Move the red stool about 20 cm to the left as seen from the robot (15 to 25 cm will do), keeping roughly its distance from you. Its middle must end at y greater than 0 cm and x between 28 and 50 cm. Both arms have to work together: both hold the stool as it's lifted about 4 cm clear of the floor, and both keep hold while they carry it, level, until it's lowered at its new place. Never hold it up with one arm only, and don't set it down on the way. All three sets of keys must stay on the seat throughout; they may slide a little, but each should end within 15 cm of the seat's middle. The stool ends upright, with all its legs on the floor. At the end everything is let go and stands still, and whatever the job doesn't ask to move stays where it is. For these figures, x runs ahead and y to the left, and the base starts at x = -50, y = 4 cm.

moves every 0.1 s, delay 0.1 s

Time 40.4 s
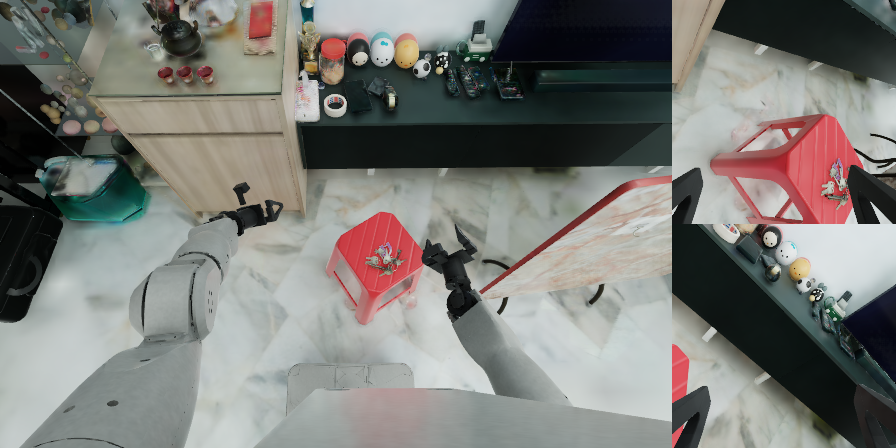C566 R572718339493524597569431522089e591645197 L446742372552560562580442489089e443626274 E500566

R500519496502497497500 L500520510499500496500e498527508
R500514497 L497518506499501497500e496523506
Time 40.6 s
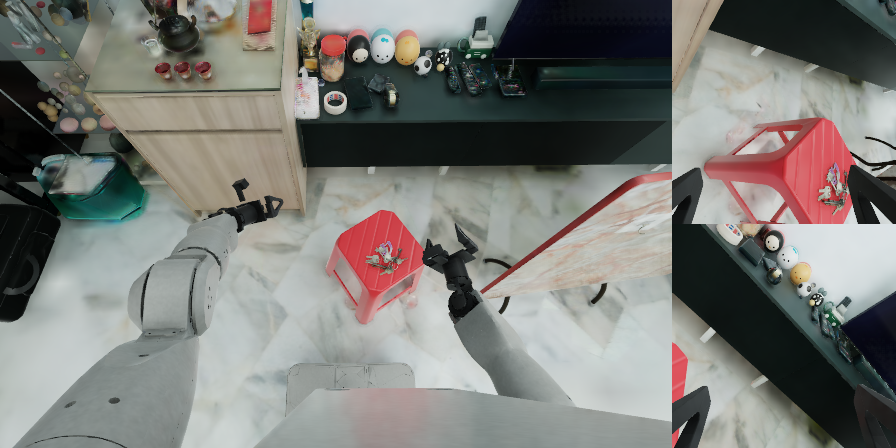C566 R573716339492522597567429521089e592644196 L447739374553558562579440489089e443625275 E500566

R499522493501497496500 L498521505499499497500
R500518495502498496500 L498519507500501495500
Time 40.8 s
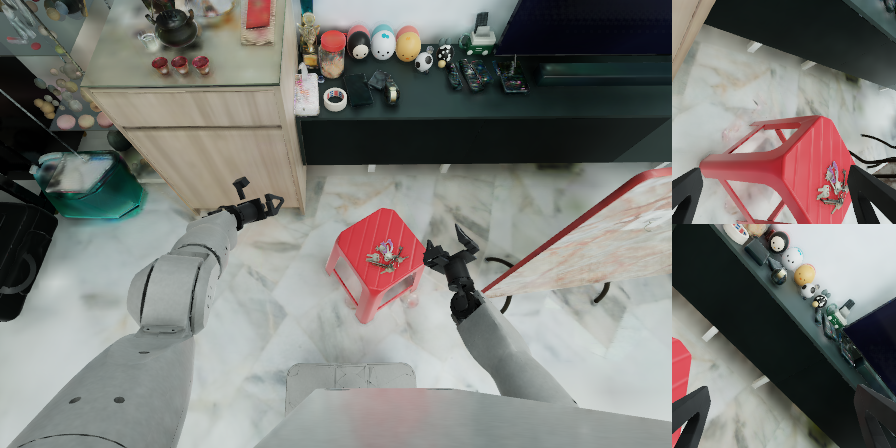C566 R572713338491521597566428522089e594644194 L446739374554558561578438490089e443625275 E500566

R500514497 L500514506500502496500
R500522494502497496500 L502520504499500496500
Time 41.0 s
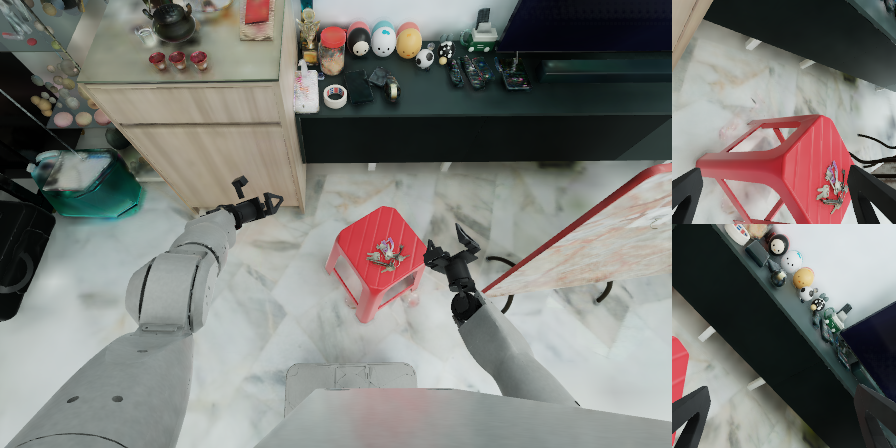C566 R572711337490521597563426522089e595643193 L447737375557557560576436490089e442624276 E500566

R499519495503497497500 L499520505499501495500
R500525495503496495500 L504523505499499495500
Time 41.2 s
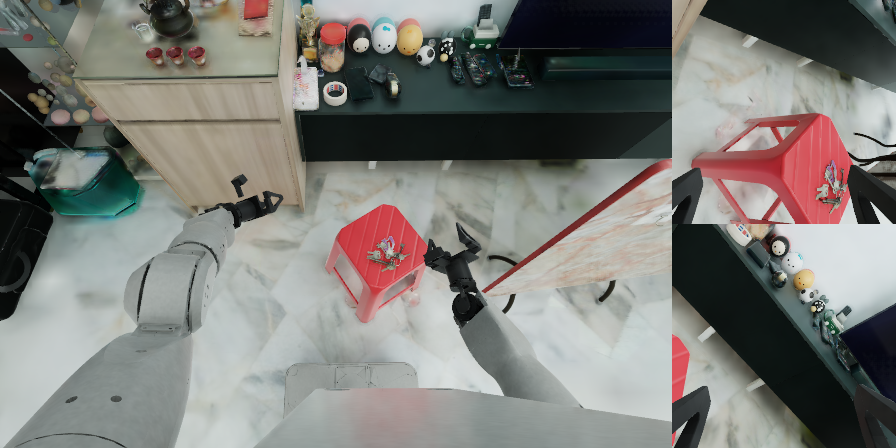C566 R572709337489519598561424522089e596643192 L448736375558556559574433491089e442624276 E500566

R500522494502497496500 L502520507500501495500
R500514497 L501513507501502495500
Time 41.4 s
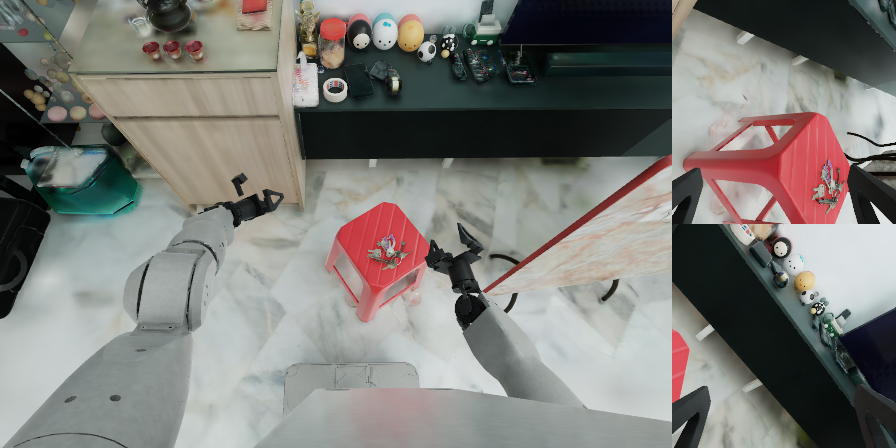C566 R572708335487518597558422522089e598642191 L448734375560554559572431491089e442623276 E500566

R499519495502497497500 L503518505499500495500
R499518496502498497500 L499518507499501495500
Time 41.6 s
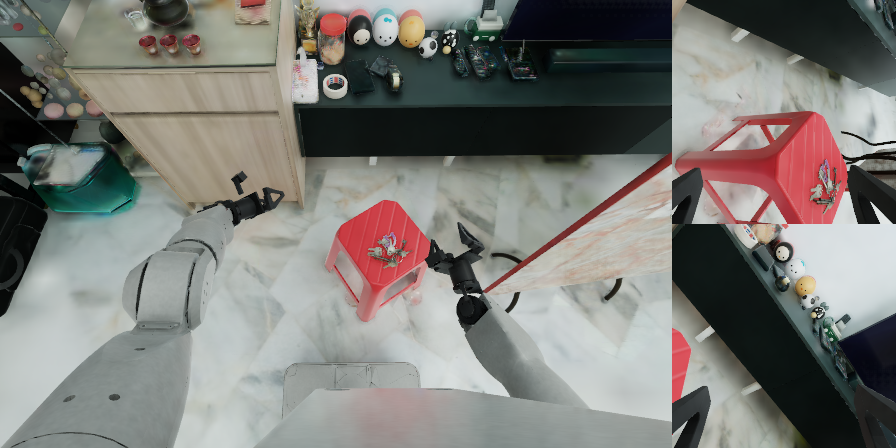C566 R571705335486516598557421522089e600641190 L449732376562553558569429490089e442623277 E500566

R501514498 L500513507500501496500
R500523494502497496500 L504519505500500496500
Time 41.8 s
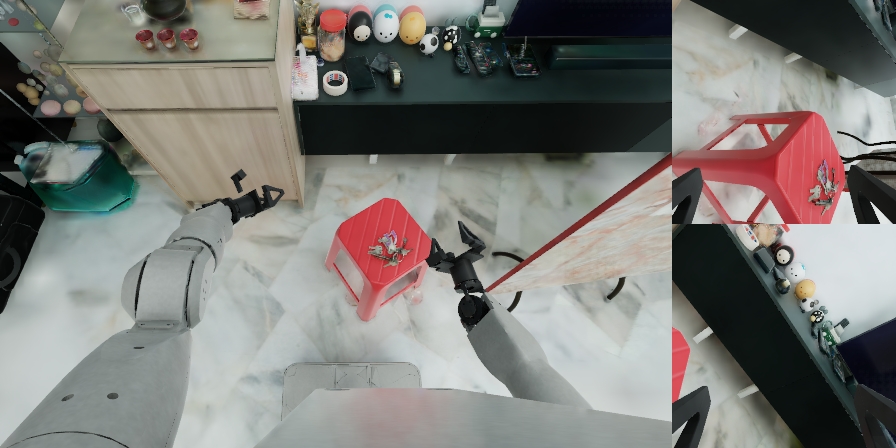C566 R571703334485516598556420521089e601640190 L450731377564551557567426491089e442622277 E500566

R499519495502497496500 L501518505500501495500
R501525495503496494500 L507523504499500495500
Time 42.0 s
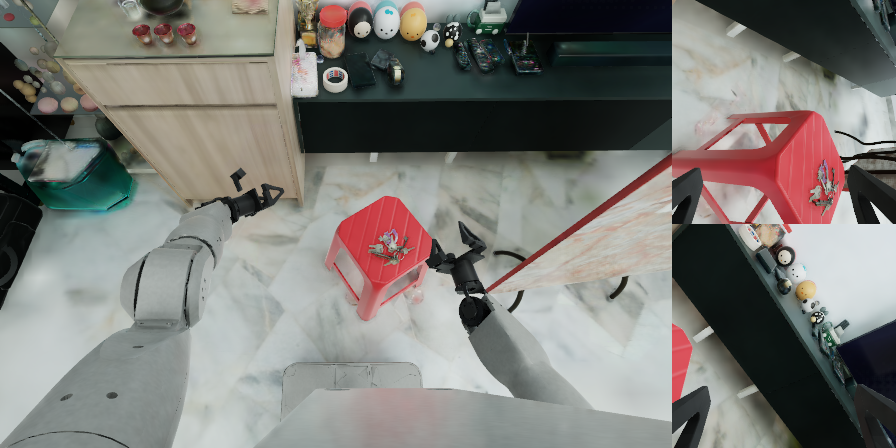C566 R571702334483514598552417521089e602640189 L450729377566550557565425491089e441622277 E500566

R500521495502497496500 L503521507499502494500
R499526495503496495500 L506523505499499495500
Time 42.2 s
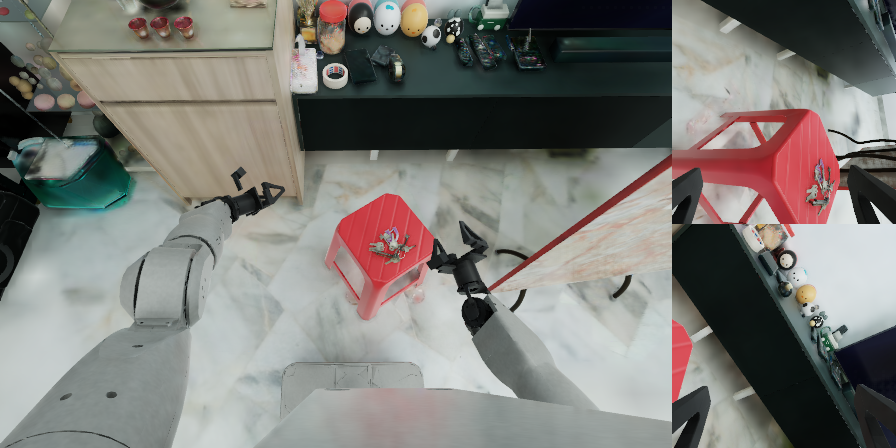C566 R571699333482513597549415520089e604639188 L451728377567549556563423492089e441622278 E500566

R500522495502497497500 L503519506500501495500
R500514498 L502514506500502495500
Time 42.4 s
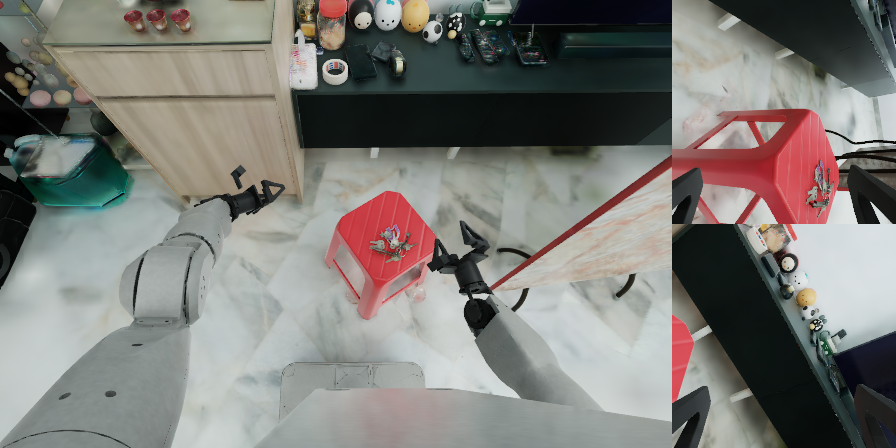C566 R570698332480512597547414520089e606638188 L452726378569546556560421492089e441622278 E500566

R502511498 L500509506500502496500
R499519496502497496500 L504517504499500496500
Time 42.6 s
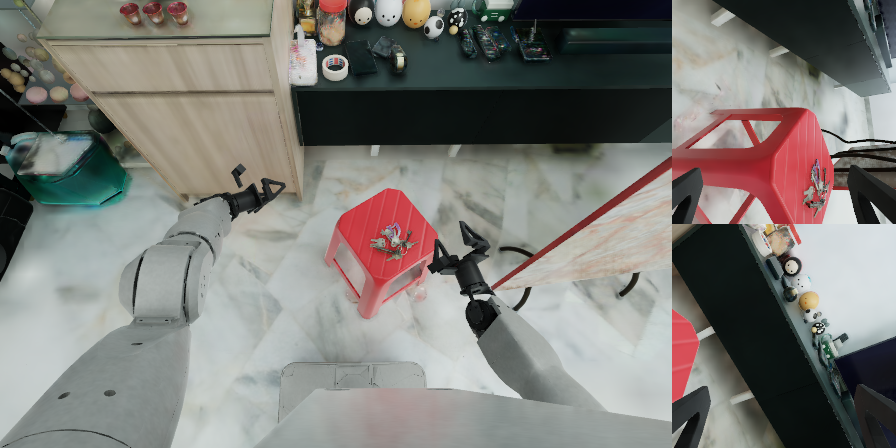C566 R569695332479511597547414521089e607637187 L453724378571544555557418492089e441621279 E500566

R502517497502498496500 L502516505500501496500
R502524496503496494500 L508523502499500495500
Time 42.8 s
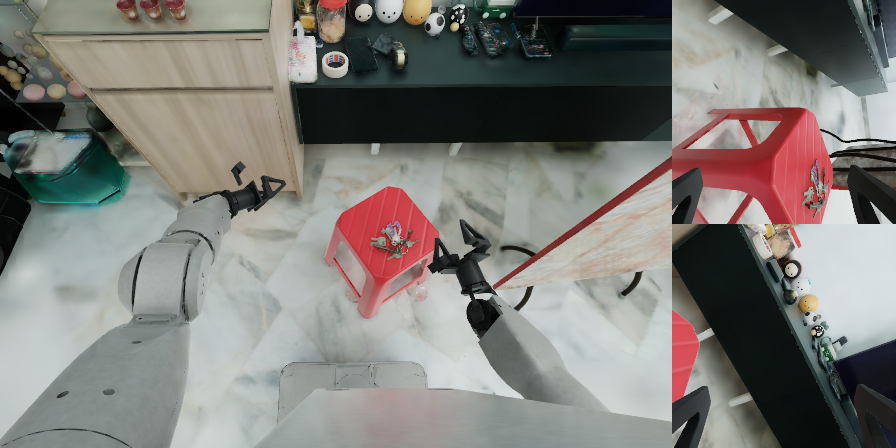C566 R570693332477510597543412519089e609637186 L454722379572543554555417492089e441621279 E500566

R501523495502497496500 L505521504500502494500
R500526495503496495500 L509524503499500494500
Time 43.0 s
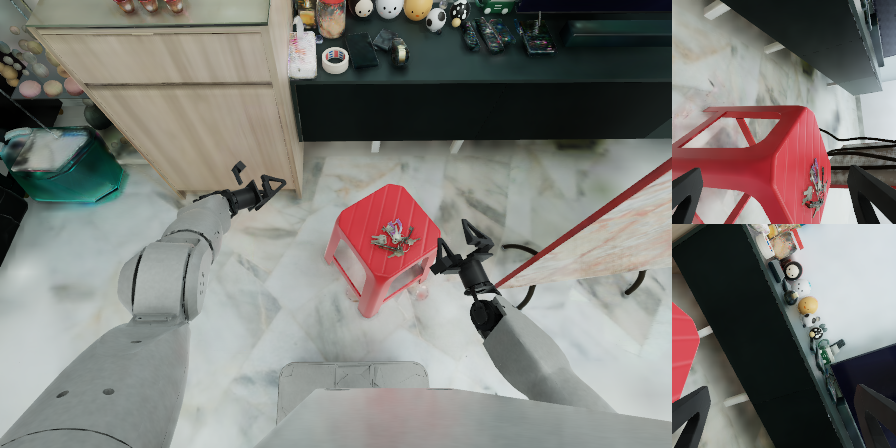C566 R570692331476509597540410519089e611636186 L454721378574541554553415492089e441621279 E500566

R500521496502498497500 L505520506500502494500
R500515497 L503514505500502495500
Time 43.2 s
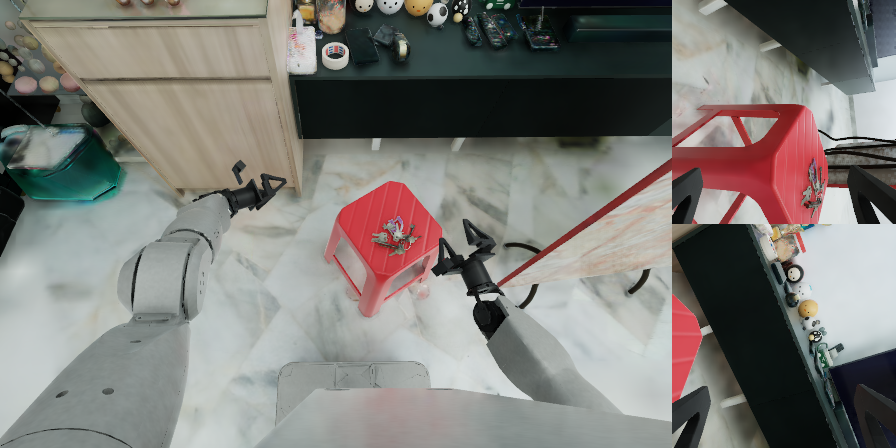C566 R570690330474508596537409518089e612635186 L455720378575539553550414493089e441620279 E500566

R499521495503497496500 L509520503499501494500
R499520496502497496500 L506517505500501495500
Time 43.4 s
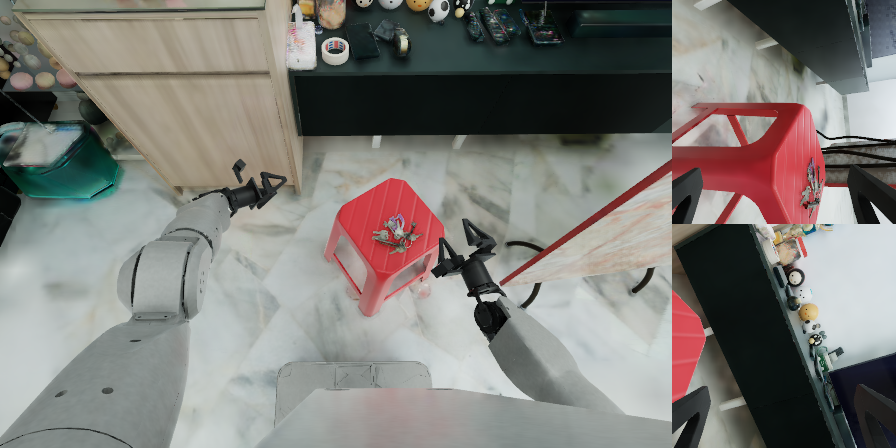C566 R568687329473507596537409517089e614634185 L456718379577537552547412493089e441620280 E500566

R502526497503496494500 L511524501499501494500
R501523497502497496500 L509520503499502494500
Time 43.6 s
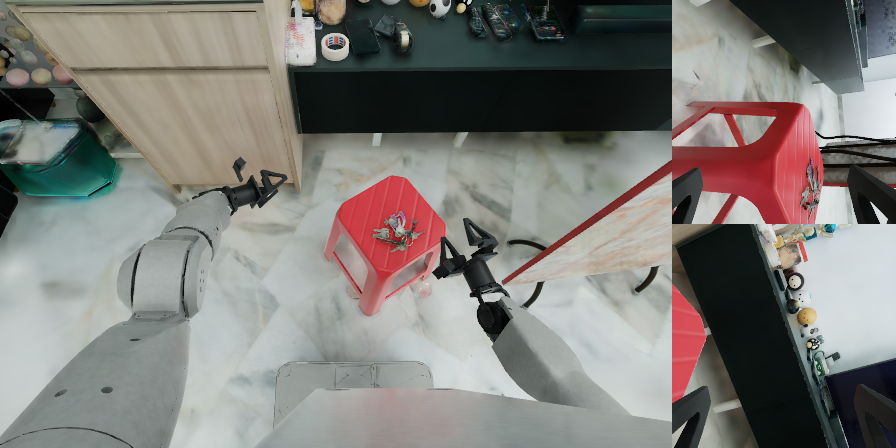C566 R570686329471507596533407516089e615633185 L457716379579534551544410493089e441620280 E500566

R500526496503496495500 L513524501498501493500
R499520497502497497500 L509519503500502494500
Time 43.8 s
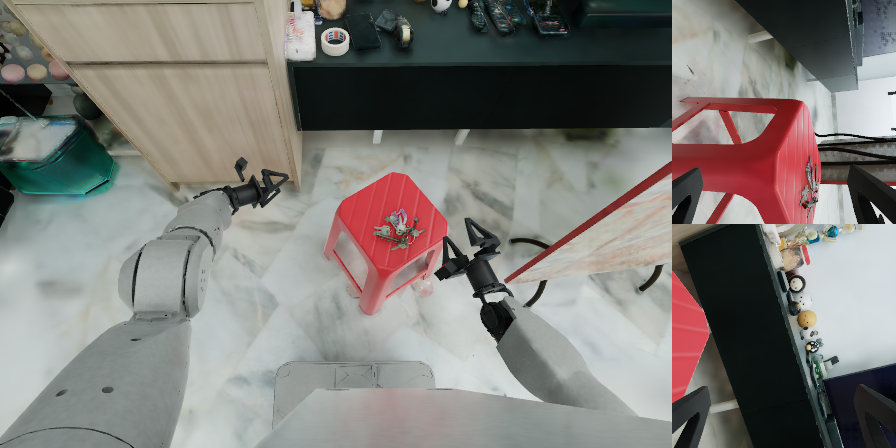C566 R569683329469505595530406515089e617632185 L459715379580532550540408494089e442620280 E500566

R500515498 L506513504501501496500
R500523496502497496500 L511519500499500495500
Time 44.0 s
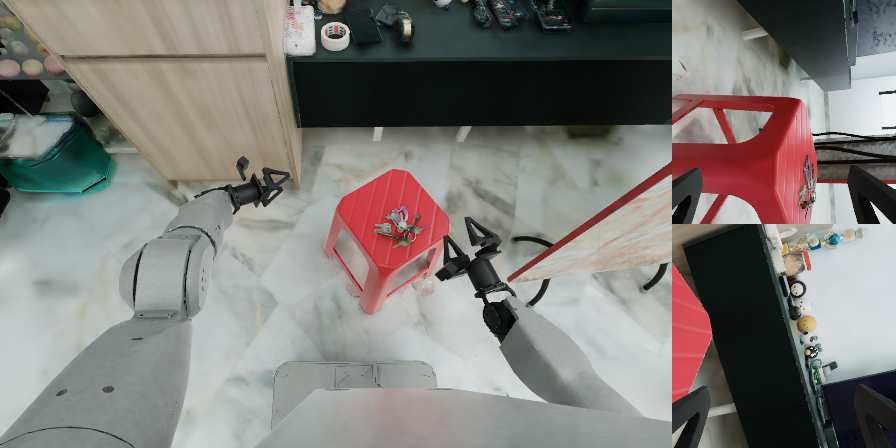C566 R569682328468505594528405514089e619631185 L460713378582529550537407494089e442620280 E500566

R500518497502497496500 L510514501499501495500
R500524497503496494500 L516521498499501493500
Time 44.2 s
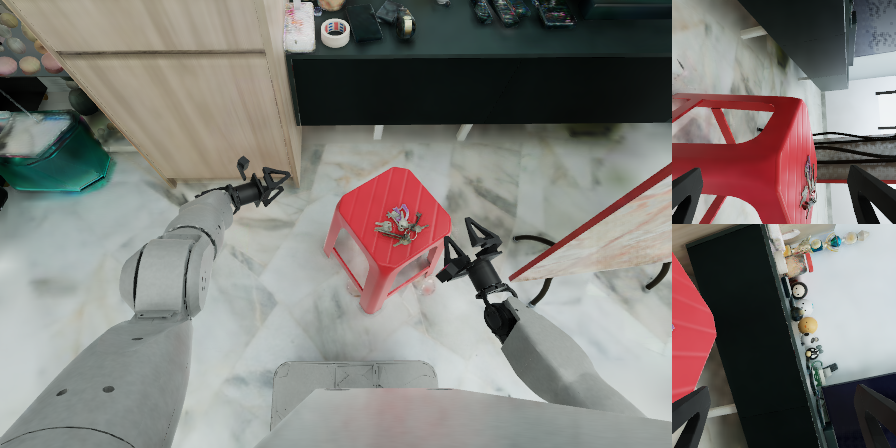C566 R569682327466504594524404513089e620630185 L462712378583527549534406495089e442620280 E500566

R500520497502497497500 L512518499500502494500
R499525497503496495500 L515523497499501493500
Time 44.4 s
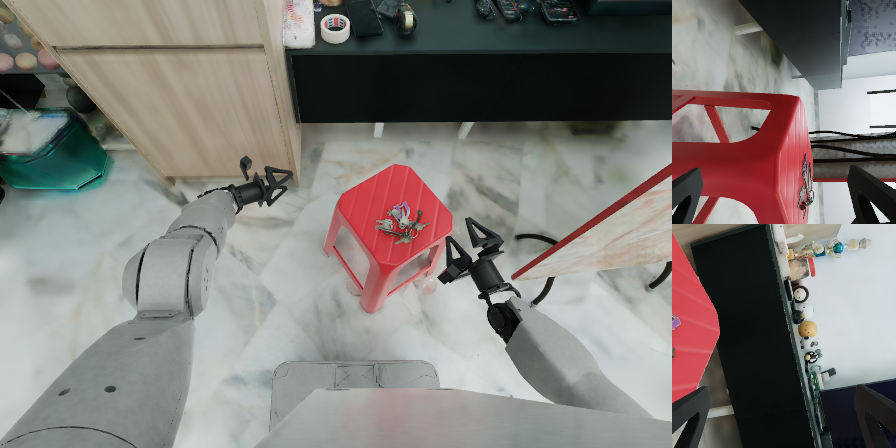C566 R569681327464504593521403512089e621629185 L464710378584524548530405495089e443620280 E500566

R499519498502497497500 L510518500499502494500
R500514498501498498500 L507513500499501496500
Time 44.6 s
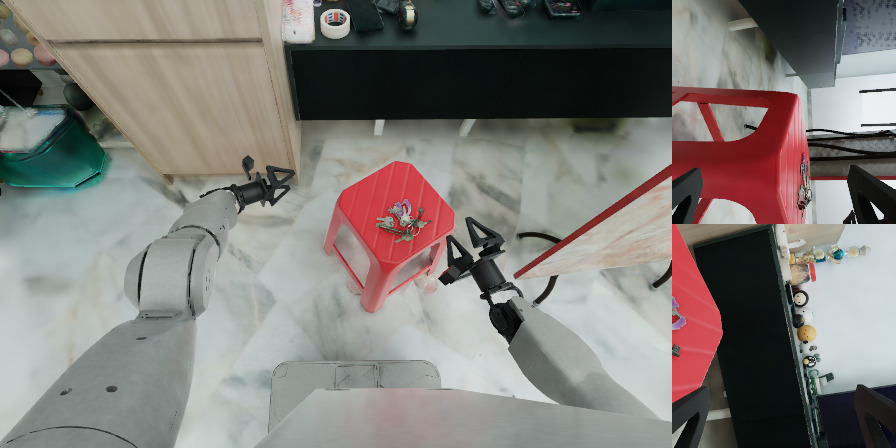C566 R569679327462503592518402510089e623628185 L466709378586520547526403495089e444620280 E500566

R500521498503497496500 L513517496499501494500
R499530496505495493500 L521522490498502491500
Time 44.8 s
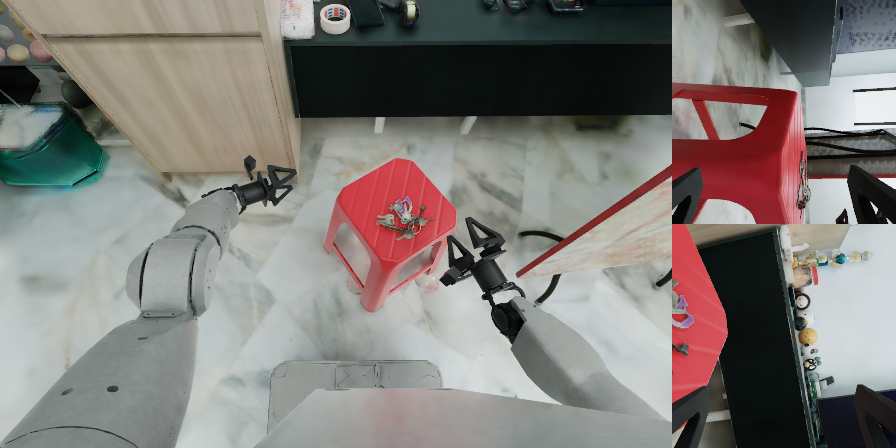C566 R569678326461502592517402509089e624628185 L467708377586519547523403496089e444621280 E500566

R499537496505494492500 L529528486498502489500
R500531498502496494500 L522525489498502492500
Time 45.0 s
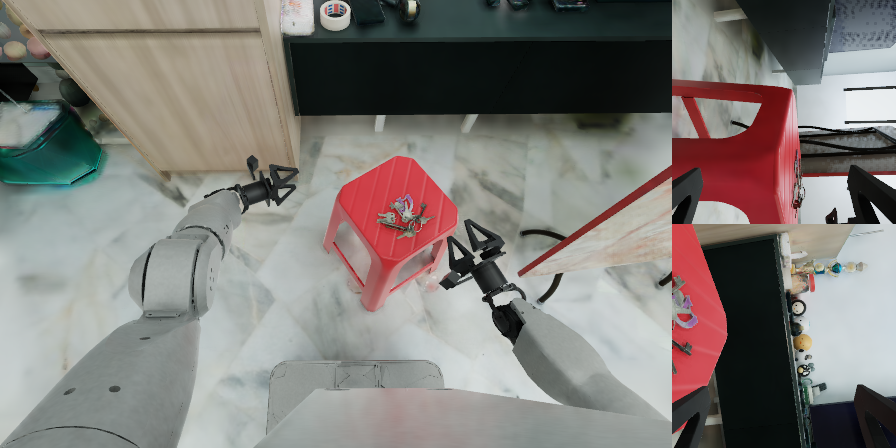C566 R568680324457502590511401507089e625627186 L472706376588513545516401496089e446621280 E500566

R501527500504496494500 L521523485498502492500
R500532499505495493500 L523518482498502491500
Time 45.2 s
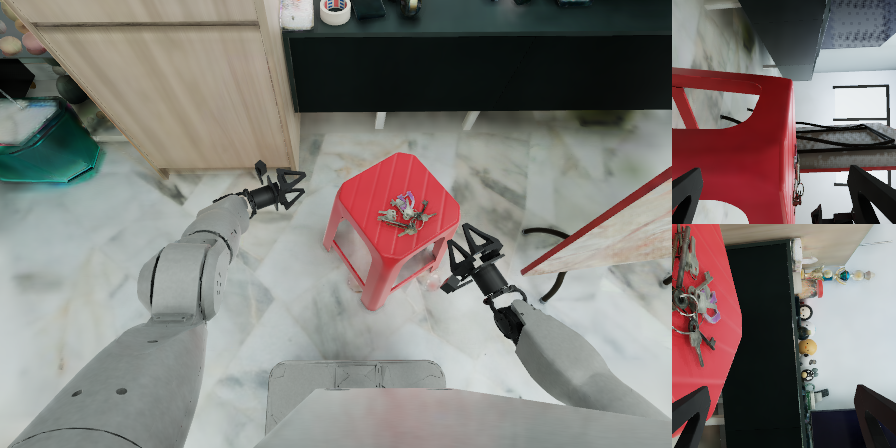C566 R568681324455501590507400505089e626627187 L477707372589509544511401498089e448622279 E500566

R498535500505493492500 L527519478497502489500
R501527501502496495500 L520514485498501492500
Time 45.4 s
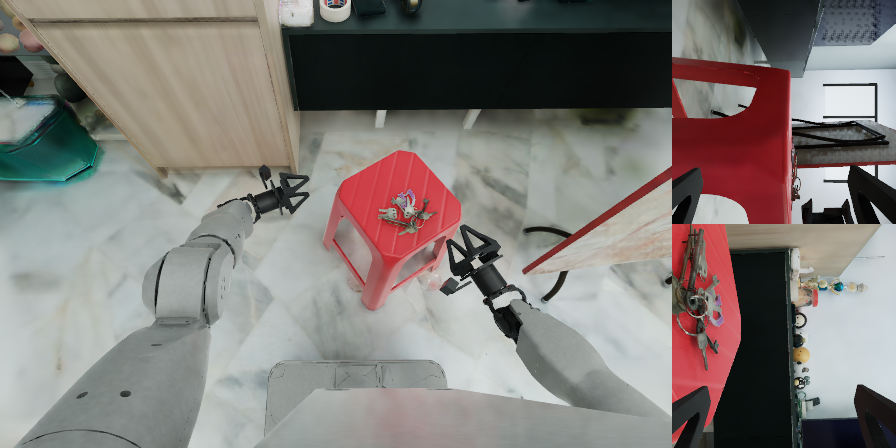C566 R567685324451501587501400501089e626628189 L480706370590503543504400498089e449624277 E500566

R501524502 L522514481499500497500
R500529501 L523510477
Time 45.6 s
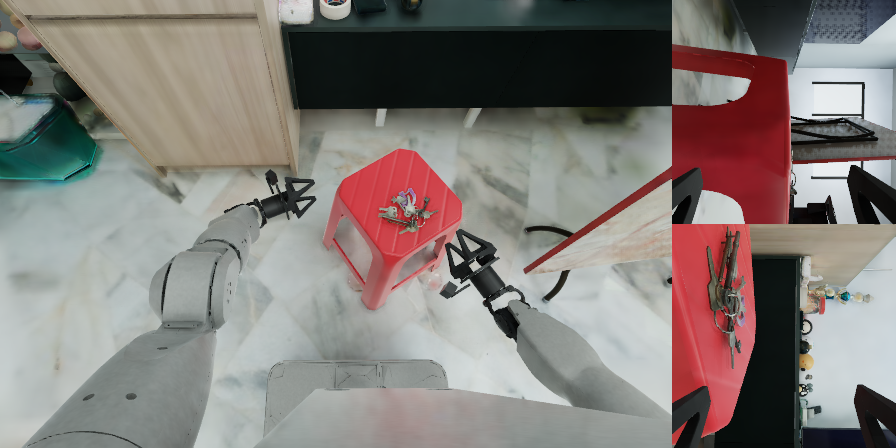C566 R569688324450500587500400500089e625628191 L484708366591501542501400499089e451625276 E500566

R498531503e485515510 L526505473e522552423
R495517502e491512504 L520501480e519552426
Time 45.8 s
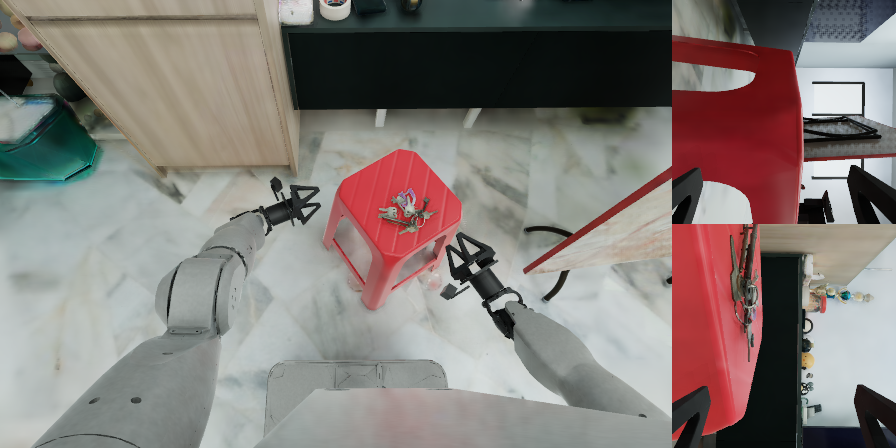C566 R570698324450502587498400501089e623631193 L488712363590501543501400500089e453629271 E500566

R496515503 L520498474e521556417
R497524502 L518501465e521547420
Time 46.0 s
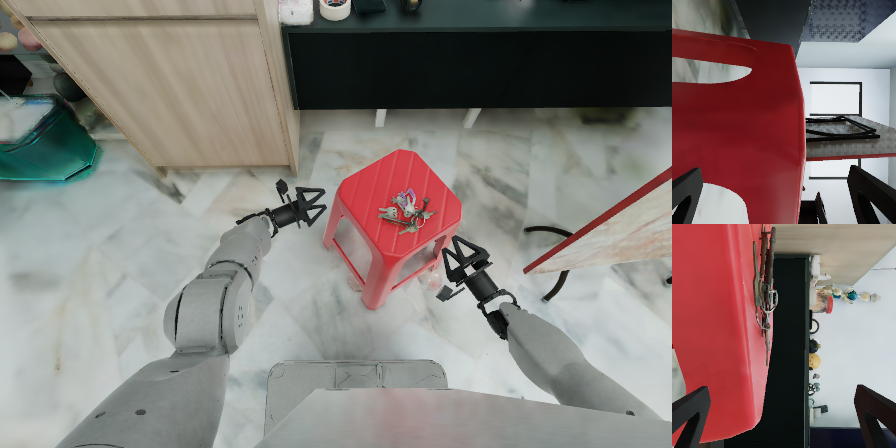C566 R568697324450500587500400500089e621632194 L491710362591499543499400499089e455633264 E500566

R499525505 L518501462e520537427
R496521503 L518502463e517529438
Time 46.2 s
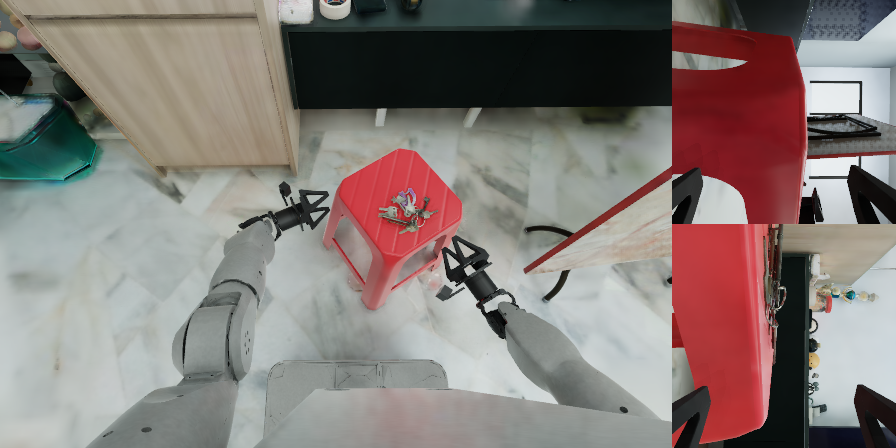C566 R569702325450501587499400501089e619633196 L493710358590500543500400499089e458639254 E500566

R496516503 L517501469e513521452
R497510503 L513502479e507512471
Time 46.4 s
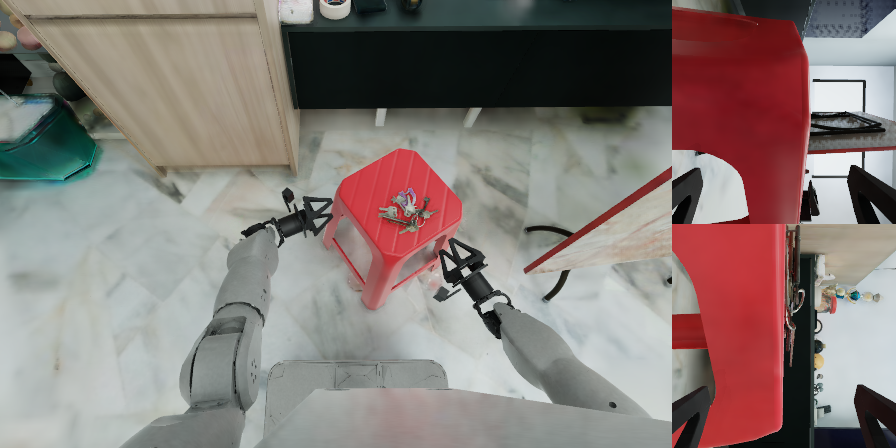C566 R569705325450501587499400500089e617635197 L496710352590501543501400499089e460642245 E500566

R498508503 L508502488
R498508502 L505500494
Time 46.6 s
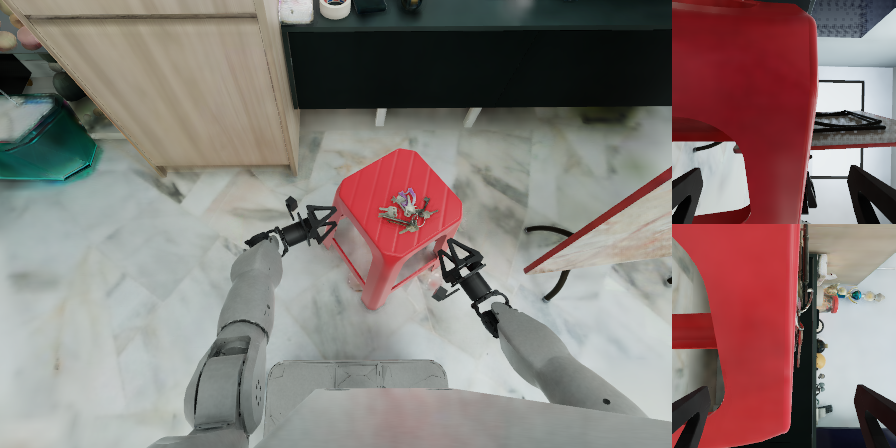C566 R569706326450501587499400500089e616635198 L498712347590501543501400501089e461644240 E500566

R497509502 L505496497
R497508502e490508501 L506498495
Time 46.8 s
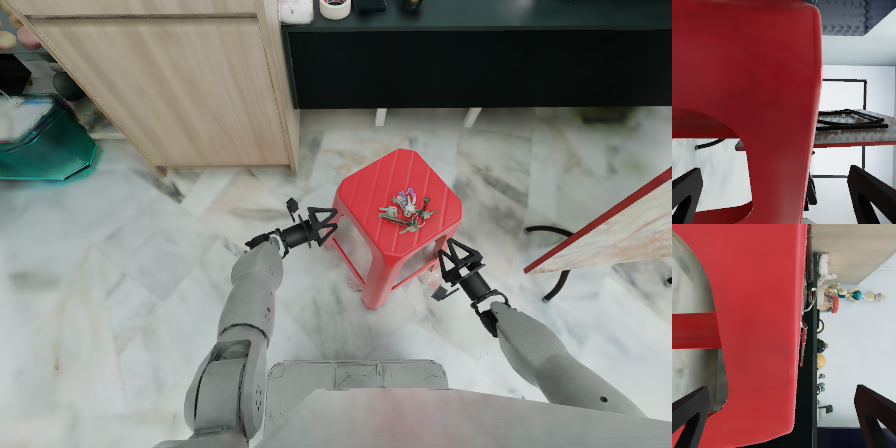C566 R569707326450501587499400500089e615636199 L498710348590501543501400499089e462644239 E500566

R497508502e489508501 L507500493e496505490
R497508502 L506503491e494506489
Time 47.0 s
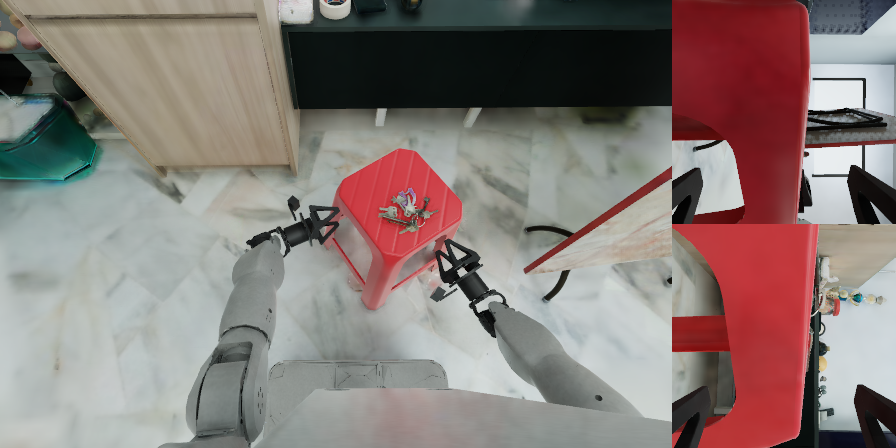C566 R567708326449501586499400500089e613637199 L500709347590499544500400499089e462645237 E500566

R498507501 L503503492
R499504501 L496503498
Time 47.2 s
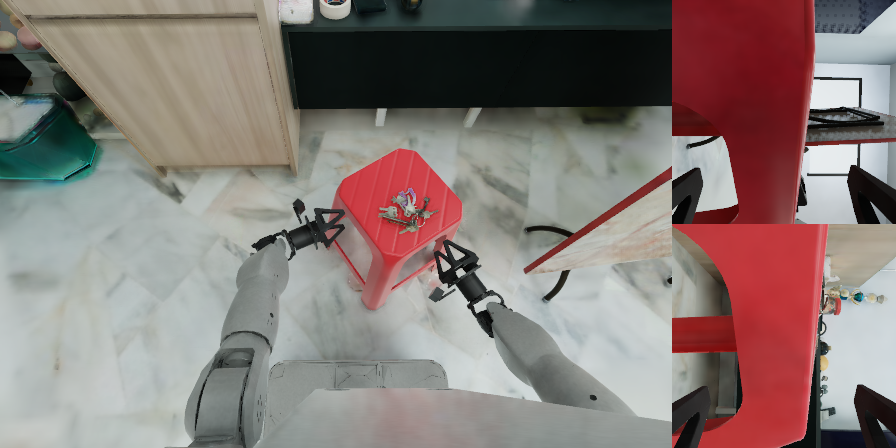C566 R568710326450501587499400501089e612637199 L503709345591500542500400500089e461645235 E500566

R499502502 L496501501
R498502501 L498501502
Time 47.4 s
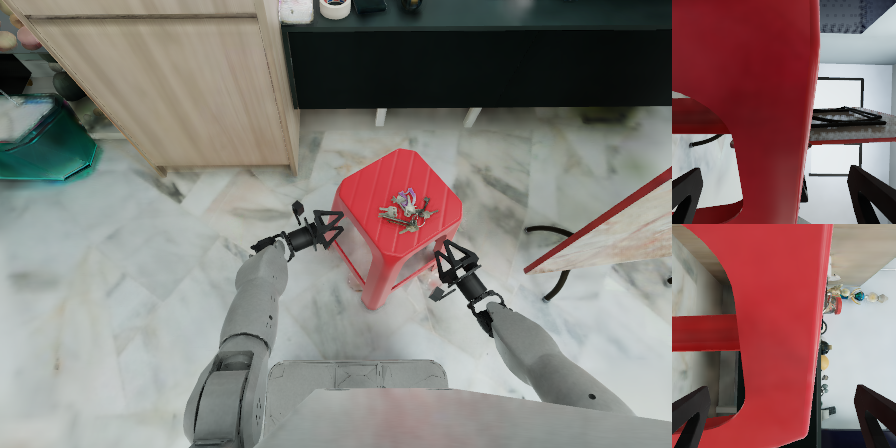C566 R568710326450501587499400501089e612637200 L502709344591500542500400500089e461645235 E500566

R498502500 L498501502
R498501500 L498501502
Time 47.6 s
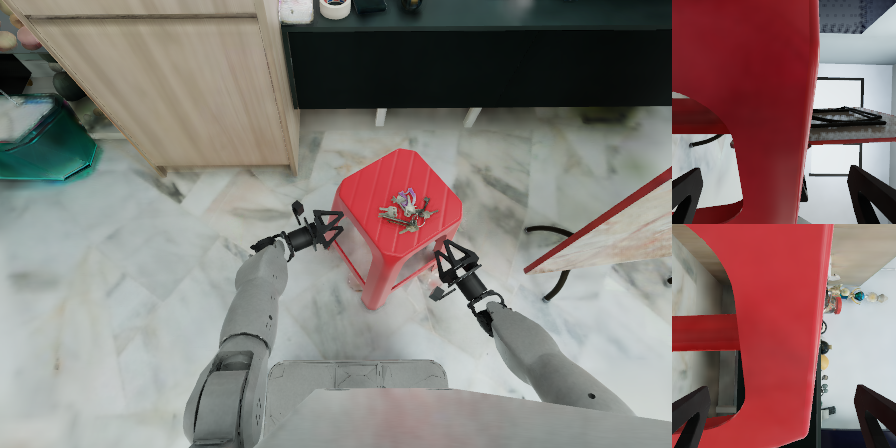C566 R568710326450501587499400501089e612638200 L502709344591500542500400500089e461645235 E500566

hold
R499502500
R499502500
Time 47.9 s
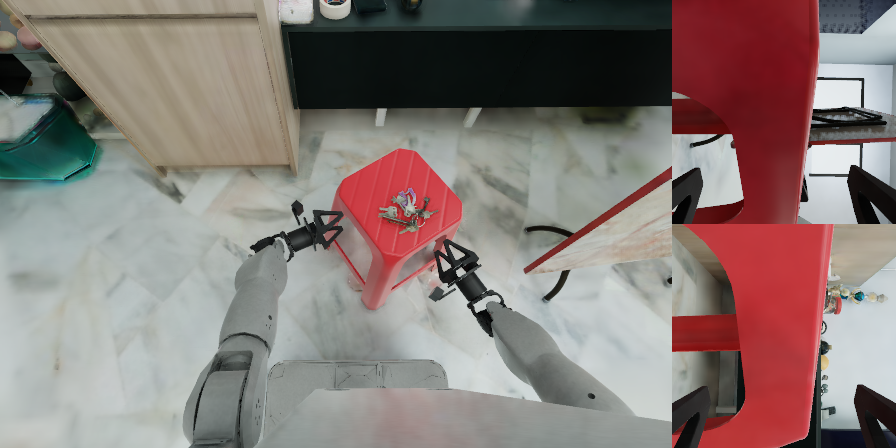C566 R567710326450501587500400501089e612638200 L502709345591500542500400500089e461645235 E500566

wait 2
R501502500
R500502500
R500502500
R500502500
R500502500
R500502500
R500502500
R500502500
R500502500
R500502500
R500502500
R500502500
R500502500
R500502500
R501502500
R494502505 L509502501
R488502510 L517503502
R485501515 L522502504
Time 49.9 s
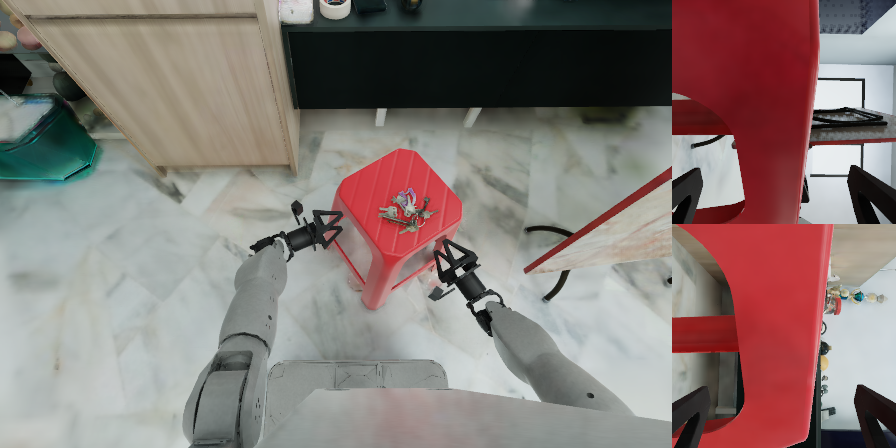C566 R566710328450501587500400500089e611638201 L502710345590501543501400500089e462645235 E500566

R486501515 L524501504
R489502512 L521500505e501500507
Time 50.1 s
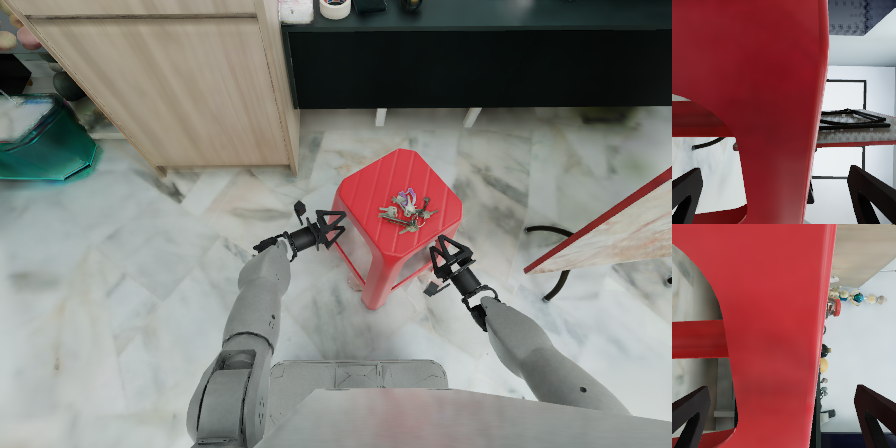C566 R563710331450500586500400500089e609639203 L506710346590501543501400500089e463645236 E500566

R493502509 L517501504e496501506
R494503507 L511502503
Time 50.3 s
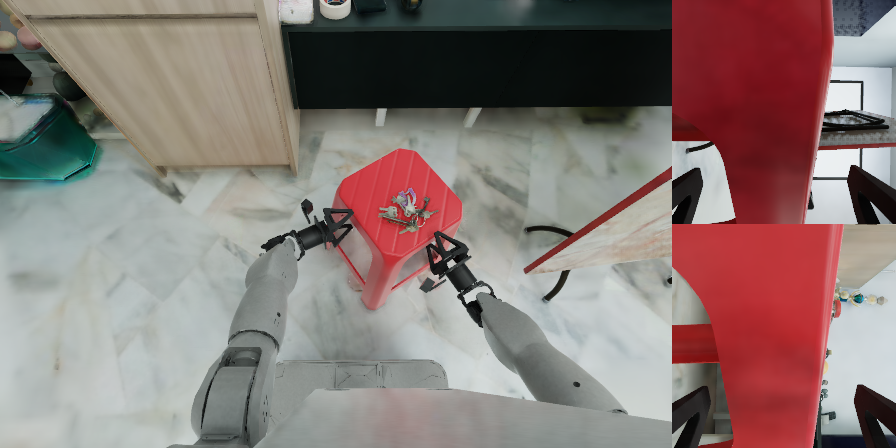C566 R562709333450500586500400500089e608640204 L513709346591499542499400500089e464645237 E500566

R495503506 L502504504
R495503506 L504503504499500500500
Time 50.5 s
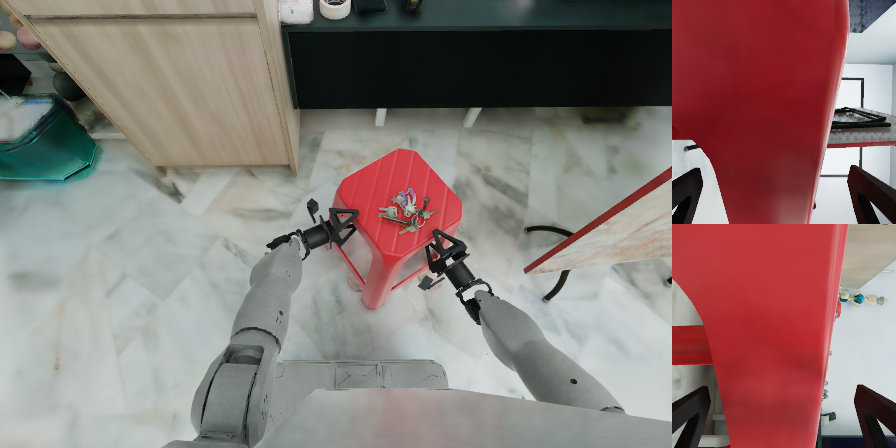C566 R561710334450500586500400500089e607640205 L512710347591500542500400500089e464645237 E500566

R495502506 L508502504
R495503506e491506503 L509501504e497500506
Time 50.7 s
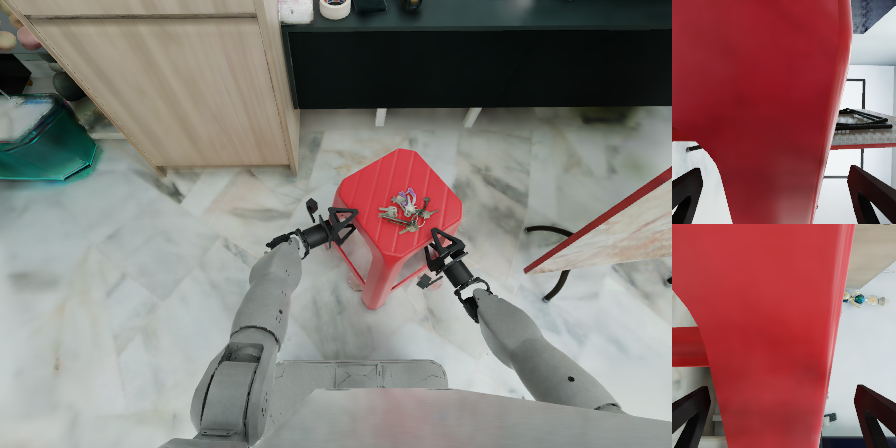C566 R560710335450500586500400500089e606641206 L512710347590501543500400500089e463644238 E500566

R496503505e491505502 L509500504e494501505
R497503502500500500460 L506501501501502500460
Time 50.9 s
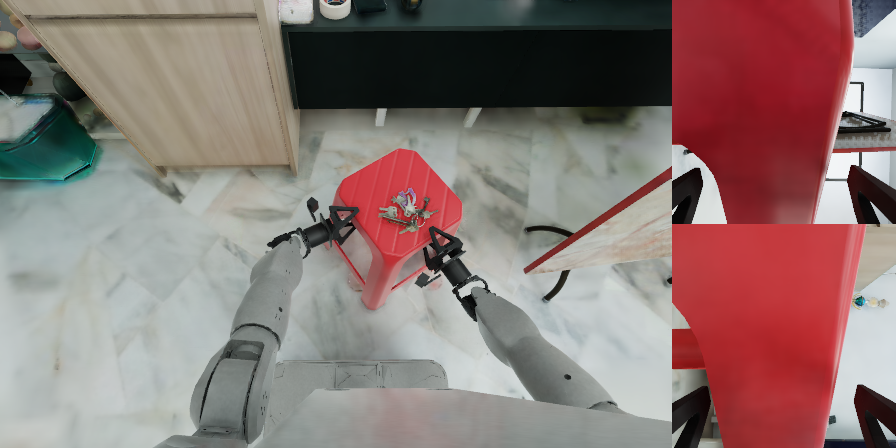C566 R559710336449500586500400500089e605641207 L515709348590499543499400501089e463644239 E500566

R499503500500500500460 L500503501500501501460
R501503500500500500460 L496504501500500501460
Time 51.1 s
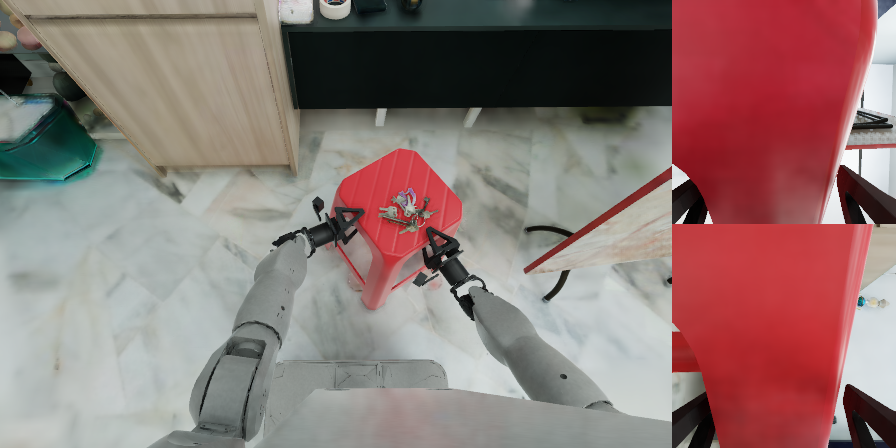C566 R558711336449501586499400501056e604641207 L516710348591500542500400501056e463644239 E500566

R502501500501500500460 L498501500500500500460
R502500501501501500460 L498502500500500500460
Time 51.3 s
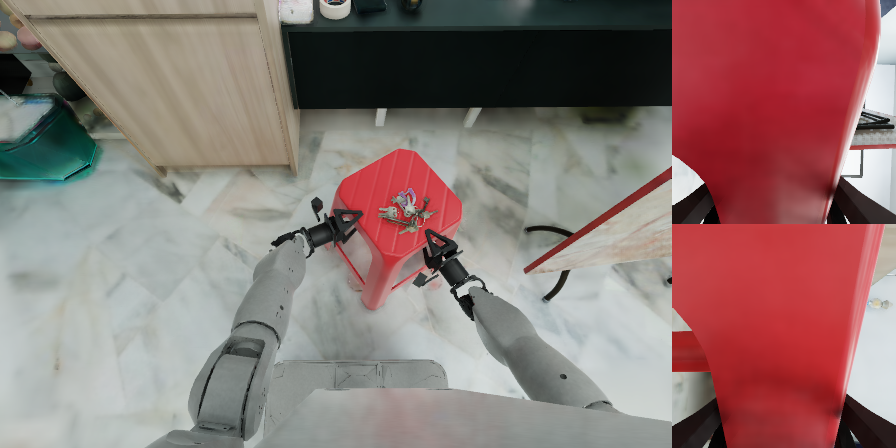C566 R558711336449501586499400501056e604641207 L516710348591500542500400501056e463644239 E500566

R501500501501501500460 L498502500500500500460
L498502501
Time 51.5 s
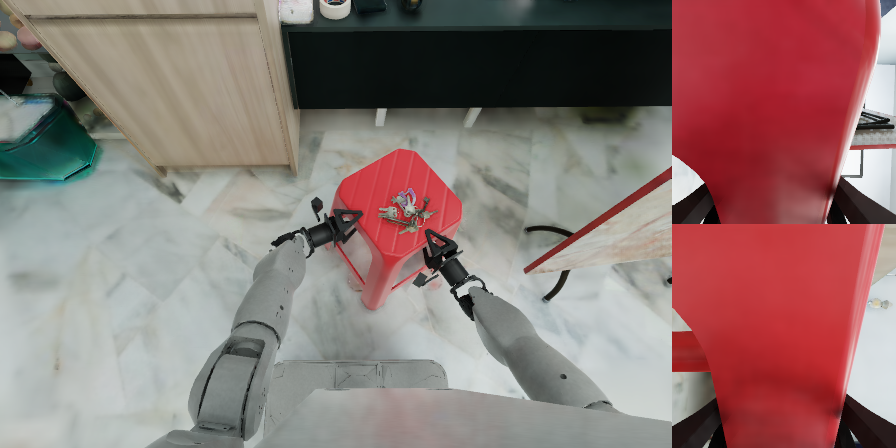C566 R558711336449501586499400501056e604641206 L516710348591500542500400501056e462644239 E500566

L499503500
L499502501
L499502501
L499502501
L499502501
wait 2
R501498500 L499498501
R501495500 L499495501
R502490500 L499488500
R500484501 L500483500
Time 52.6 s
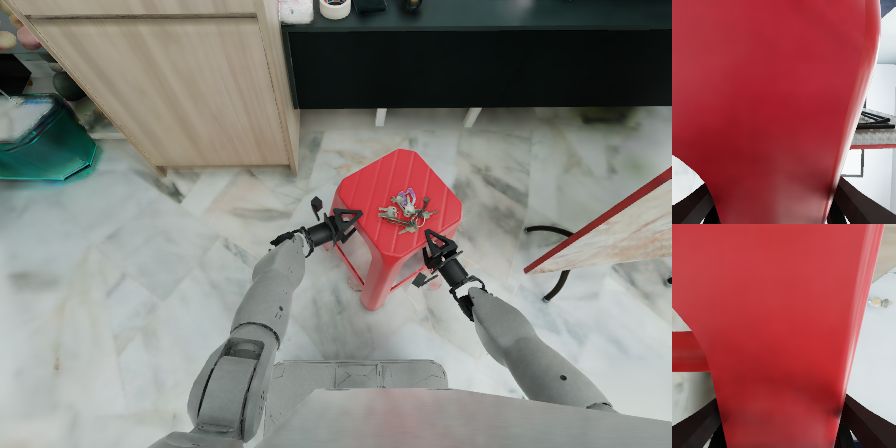C566 R557710335450501587501400502056e604641205 L515709347591502541501400502056e462645237 E500566

R500480501 L501478500e491506482
R501477502 L501477502e489506484
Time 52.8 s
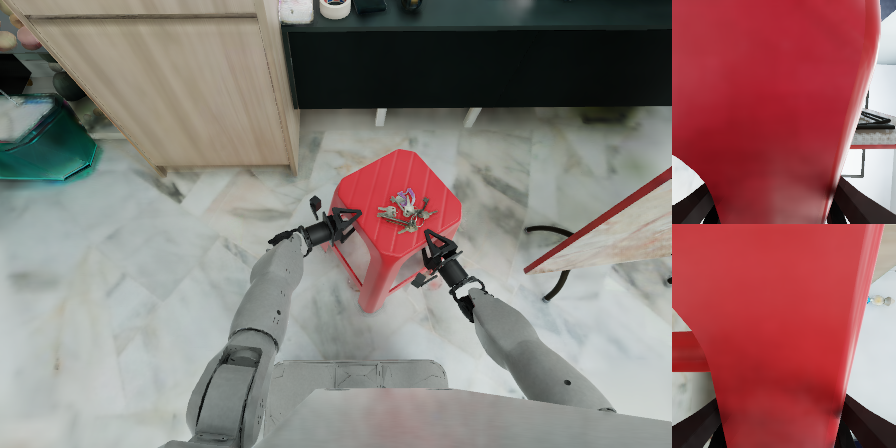C566 R557708334450503587501400504056e605641203 L515707347591503541502400504056e461645234 E500566

R494478503 L491477504503499499490
R486481503 L486480504503499499490
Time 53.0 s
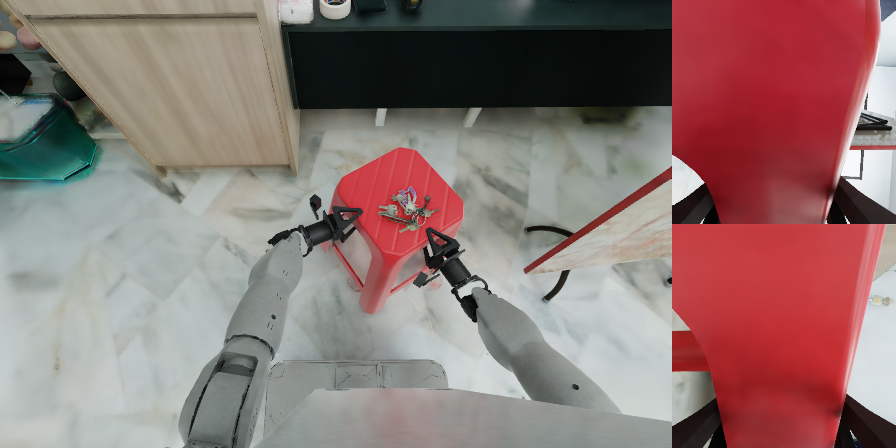C566 R556704334450502587501400503056e607640202 L514703347591502541501400503056e459646232 E500566

R477489503 L477488503
R470495502 L470493502e471501498
